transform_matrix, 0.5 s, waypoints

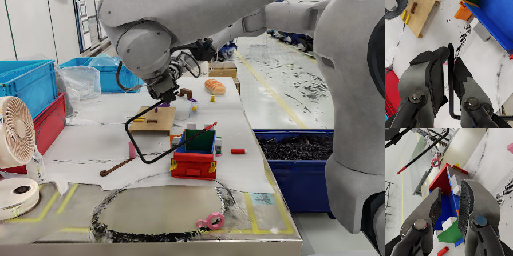R 521 -82 147, 18 96 -21, 52 -27 -81, 16. L 487 106 195, -15 -75 -64, -49 62 -61, 3. Camera 447 791 400, -2 -93 -38, -100 2 0
right matrix: 0.833 0.523 0.179 0.521 -0.037 -0.271 0.962 -0.082 0.552 -0.808 -0.206 0.147; gripper: 0.016
left matrix: -0.859 -0.490 -0.149 0.487 -0.224 0.621 -0.751 0.106 0.460 -0.612 -0.643 0.195; gripper: 0.003

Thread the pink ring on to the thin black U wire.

right matrix: 0.867 0.495 0.052 0.524 0.038 -0.171 0.984 -0.074 0.496 -0.852 -0.168 0.144; gripper: 0.017
left matrix: -0.727 -0.673 -0.134 0.496 -0.159 0.356 -0.921 0.069 0.668 -0.648 -0.366 0.233; gripper: 0.000
